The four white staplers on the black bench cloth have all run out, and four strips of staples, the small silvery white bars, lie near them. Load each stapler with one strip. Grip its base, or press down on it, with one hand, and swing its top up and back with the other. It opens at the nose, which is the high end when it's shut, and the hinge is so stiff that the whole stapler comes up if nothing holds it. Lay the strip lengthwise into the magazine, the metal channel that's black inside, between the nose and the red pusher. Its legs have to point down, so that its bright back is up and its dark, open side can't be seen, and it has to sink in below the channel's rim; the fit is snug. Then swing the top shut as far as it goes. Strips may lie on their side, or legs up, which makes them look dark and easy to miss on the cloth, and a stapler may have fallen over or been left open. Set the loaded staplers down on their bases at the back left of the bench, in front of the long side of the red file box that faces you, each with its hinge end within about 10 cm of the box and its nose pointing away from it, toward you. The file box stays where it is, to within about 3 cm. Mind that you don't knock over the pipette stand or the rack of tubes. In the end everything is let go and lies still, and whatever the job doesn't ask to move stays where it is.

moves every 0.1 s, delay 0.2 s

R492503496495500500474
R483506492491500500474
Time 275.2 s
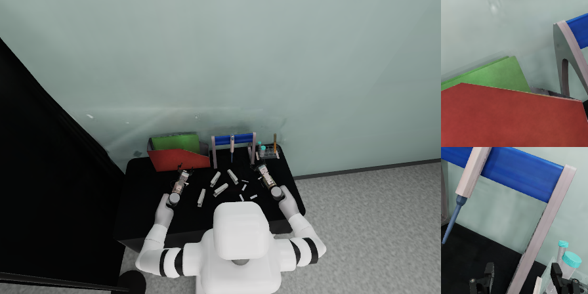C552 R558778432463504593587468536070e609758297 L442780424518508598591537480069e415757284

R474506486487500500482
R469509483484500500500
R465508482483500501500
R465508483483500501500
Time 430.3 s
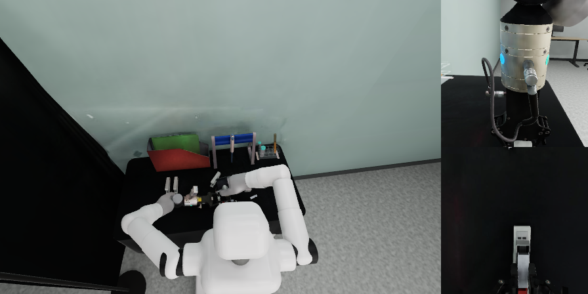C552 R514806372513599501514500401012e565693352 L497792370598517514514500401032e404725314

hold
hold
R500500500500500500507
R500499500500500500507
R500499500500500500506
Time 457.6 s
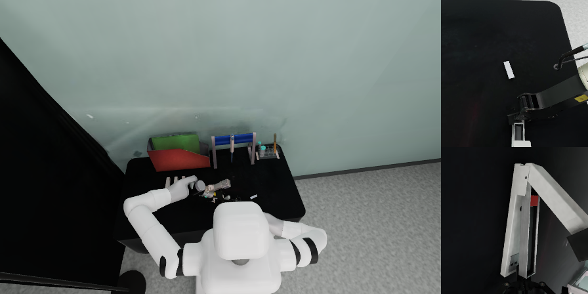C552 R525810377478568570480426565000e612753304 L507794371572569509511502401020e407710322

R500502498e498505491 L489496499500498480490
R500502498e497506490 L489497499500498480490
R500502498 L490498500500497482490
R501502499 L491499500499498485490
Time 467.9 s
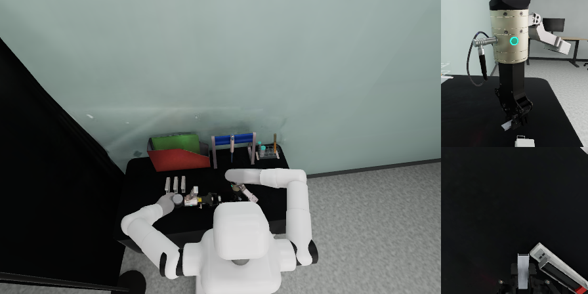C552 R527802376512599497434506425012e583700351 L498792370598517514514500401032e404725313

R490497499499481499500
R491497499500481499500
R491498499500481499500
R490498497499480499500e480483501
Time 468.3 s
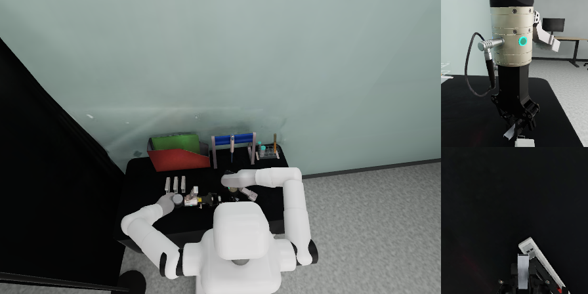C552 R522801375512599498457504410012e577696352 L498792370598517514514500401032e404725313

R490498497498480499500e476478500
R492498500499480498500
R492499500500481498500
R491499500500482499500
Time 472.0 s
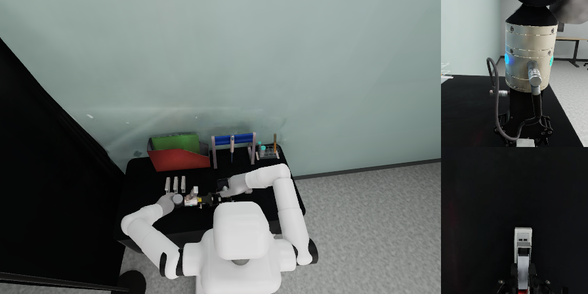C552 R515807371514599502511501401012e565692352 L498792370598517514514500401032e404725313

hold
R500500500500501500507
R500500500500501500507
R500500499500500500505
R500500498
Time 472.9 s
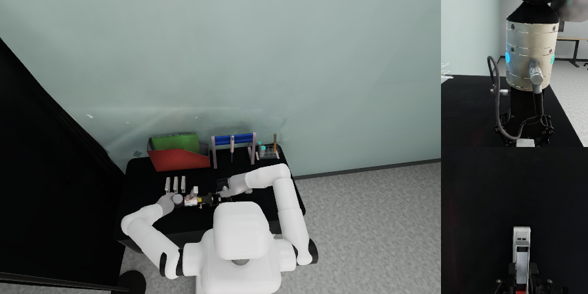C552 R515804370514599502511500401017e565690351 L498792370598517514514500401032e404725313

R497480501
R499492502
hold
hold
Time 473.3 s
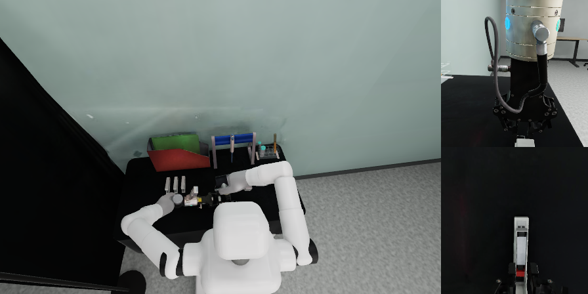C552 R513797371514599502511501401017e565685351 L498792370598517514514500401032e404725313

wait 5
R506499507500502501500 L500500500500500500469
R513498515500503501500 L500500500500500500469
R522498524501505501500 L500500500500500500480
R525499528501505501500 L500500500500500500481
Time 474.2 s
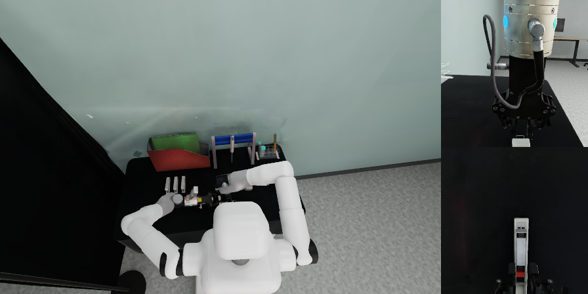C552 R515796373513599501509500400017e567684351 L498792370598517514514500401020e404725313

R523500525500505501500 L500500500500500500481
R523501525501505501500 L500500500500500500481
R525501526501505501500
R527501528500506500500
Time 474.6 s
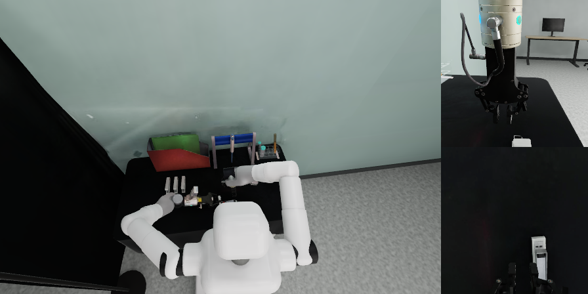C552 R524796383511599501502501400017e572684351 L498792370598517514514500401020e404725313

R527501528500506501500e514510501 L504500500499500505490
R527501529501505501500e517513501 L507500501499500511490
R525502526500506502500 L506500500499501513490
R523502526500506502500 L506500500499500514490
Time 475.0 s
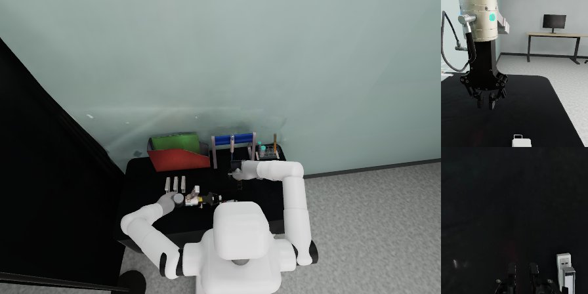C552 R534795395510599501495501400017e576686351 L500792370596524514514500401020e404723314

R526502527501506501500 L506501500499500514490
R525502524501505500500 L505501500499500513490
R522502522500504501500e506515501 L507502500498500515490
R522503522500504501500e505517501 L508503500498500518490
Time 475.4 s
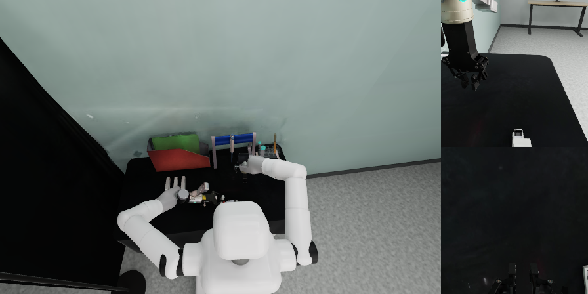C552 R542795405508600501487502401017e579689351 L503792371590543513514500401020e403716316

R512503513500504501500 L510504500498501519490
R503502504 L511504500498501519490
R499501499 L511505500499501520490
R499501499 L510506500499501520490
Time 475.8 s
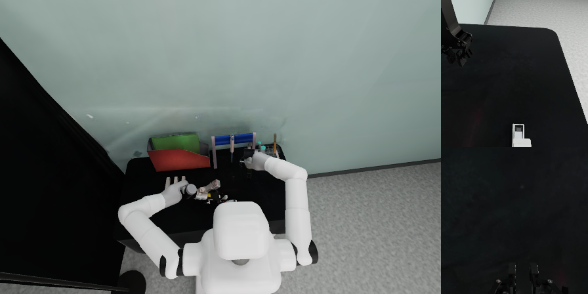C552 R548796411507600501483502402017e580693351 L506794372575565510514499401020e406711321

R499501499 L510507500498501519490e523495520
L510507500498501519490e526497521
L510508500498501519490
L510508500498501519490
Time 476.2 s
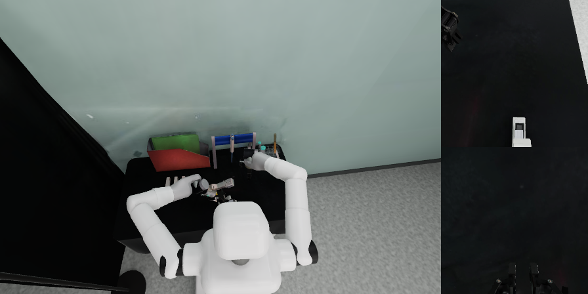C552 R548796411507600500483502402017e580693351 L509797372554584507514500401020e414707329

L509509500498501519490
L509509500499501519490
L508509500499501517490
L507507501499501514490
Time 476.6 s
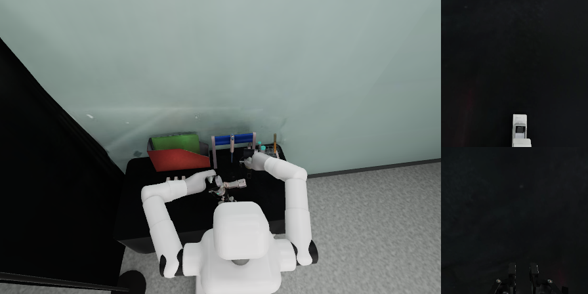C552 R548796411507600500483502401017e580693351 L512801372529596503514499401020e428705337

L504506501499500513490
L503506501499500512490
L503507501499500512490
L503507501499500512490e539490505
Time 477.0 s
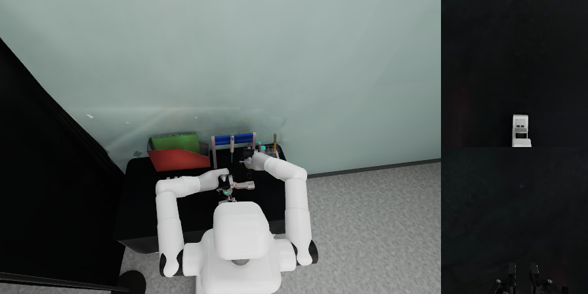C552 R548796411507600500483502401017e580693351 L514804372510600501514499401020e443703342

L502505501500501508490e530488503
L500502503501501504490
L498502502
L498502501
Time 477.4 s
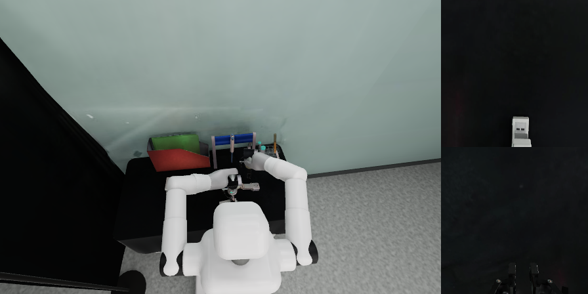C552 R548796411507600500483502401017e580693351 L515805372499600499513499401020e453701344

L497502500
L497502500
L497502500
L497502500
L497502500
L494493502500503501490
L490485504500506501490
L482485511501512500490
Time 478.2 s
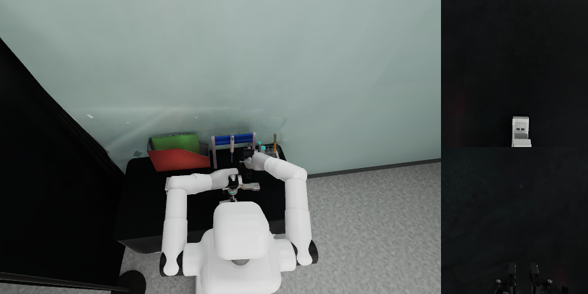C552 R548796411507600500483502401017e580693351 L514805372498600499512499401020e453699344

L473490516501517500490
L467495516500518501490
L468496517500517501490
L468497516501517500490
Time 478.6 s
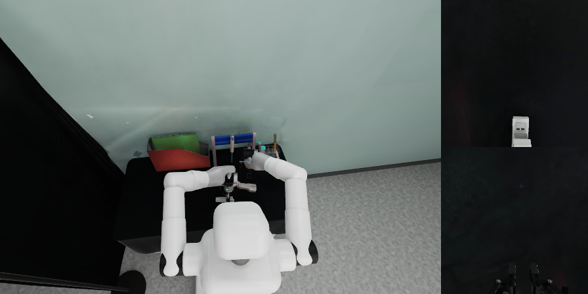C552 R548796411507600500483502401017e580693351 L506801376499600499489499401020e450691344

L468497516501518500490e479497497
L468498515500518501490e477501497
L471500513499517500490
L470500514500517500490
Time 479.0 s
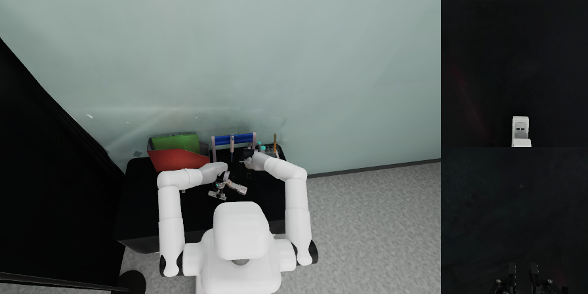C552 R548796411507600500483502401017e580693351 L494800381498600500462499408020e445687342

L468499516500517500490
L469498516500517500490e478506496
L468498516501517500490e476510495
L471500514500516499490
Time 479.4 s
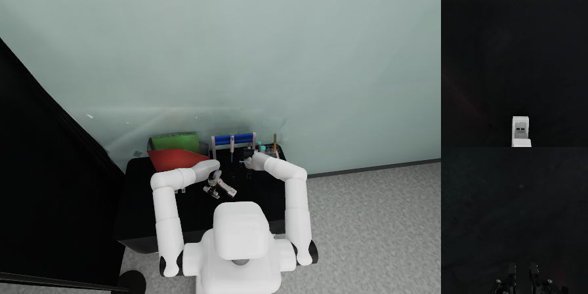C552 R548796411507600500483502401017e580693351 L482800387497600500438499422020e439688341

L471500514499517499490
L470500515500517500490
L468500515501517500490e482511495
L469500515500517500490e481514495
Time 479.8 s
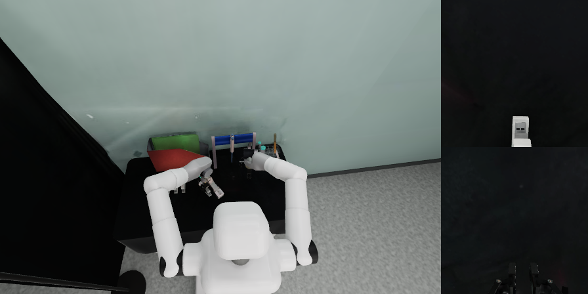C552 R548796411507600500483502401017e580693351 L471800392499600500419499441020e432690339

L470500514499516499490
L471501514500517499490
L470501514500517500490
L468502514500517500490
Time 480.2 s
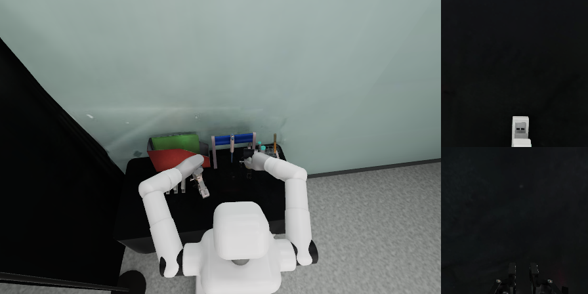C552 R548796411507600500483502401017e580693351 L460799397500600501406500465020e427693338

L469502515500517500490e492514497
L476509510500511500490e494518498
L488516505500506499490
L495515501500503500490
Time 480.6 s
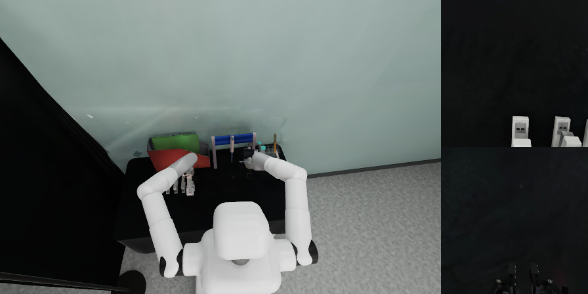C552 R548796411507600500483502401017e580693351 L448801402499600501401499488020e426697337

L498511500
L501505500500500500515
L500502500500500500515
L500500501500500500513
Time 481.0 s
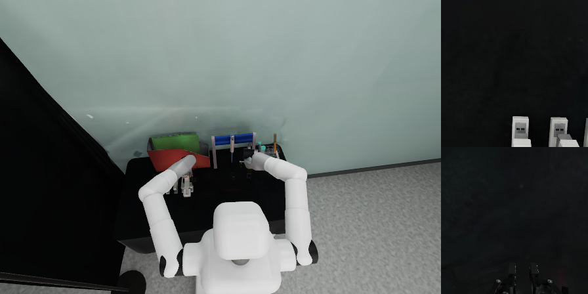C552 R548796411507600500483502401017e580693351 L447805402499600501400499491021e426700337

hold
hold
hold
hold
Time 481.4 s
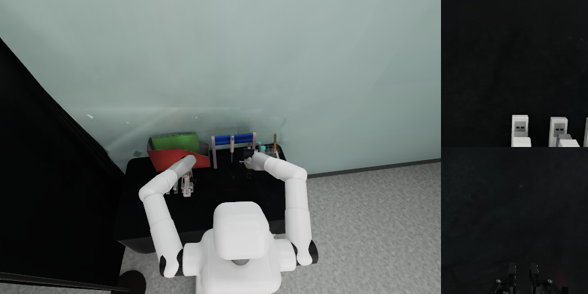C552 R548796411507600500483502401017e580693351 L447805402499600501400499491034e426700337

L500492499
L500484500
L499469501
L499460502
L498456503
L498457502
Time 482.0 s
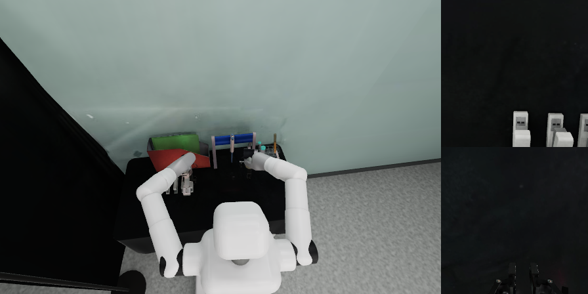C552 R548796411507600500483502401017e580693351 L447796401499600500400499491034e424695336

L498474502
L498490502
L498500499
L498500499
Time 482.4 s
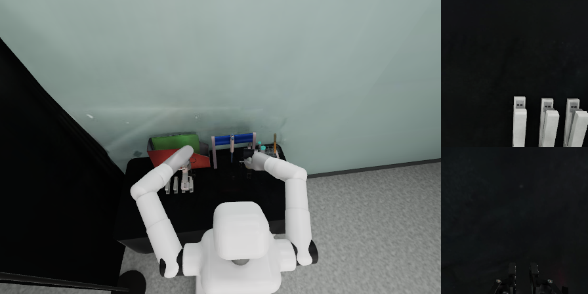C552 R548796411507600500483502401017e580693351 L448785402499600501400499491034e423688334

L497500500
L497500500
hold
hold
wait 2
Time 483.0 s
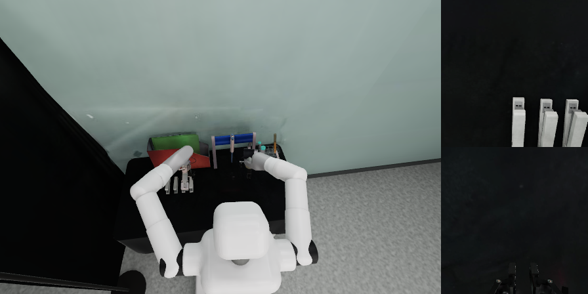C552 R548796411507600500483502401017e580693351 L447785402499600501400499491034e422688334

hold
hold
hold
hold
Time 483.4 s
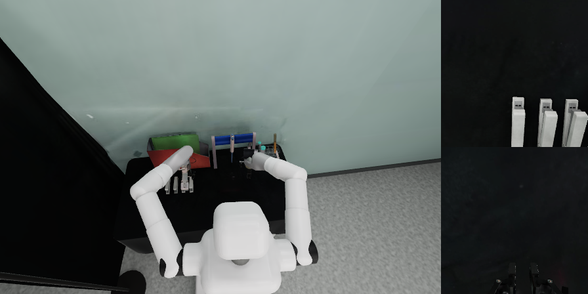C552 R548796411507600500483502401017e580693351 L447785402499600501400499491034e422688334

hold
hold
hold
hold
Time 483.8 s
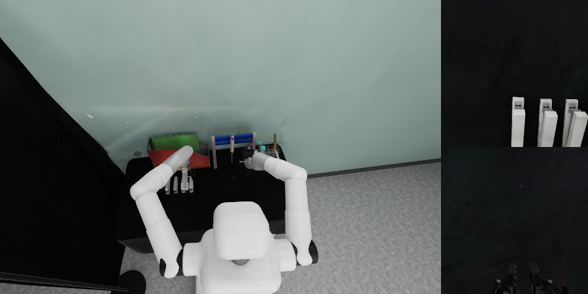C552 R548796411507600500483502401017e580693351 L447785402499600501400499491034e422688334

hold
hold
hold
hold
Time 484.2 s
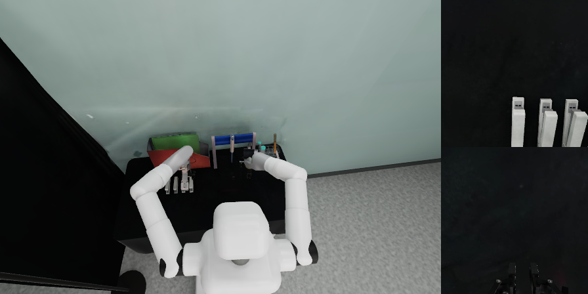C552 R548796411507600500483502401017e580693351 L447785402499600501400499491034e422688334

done
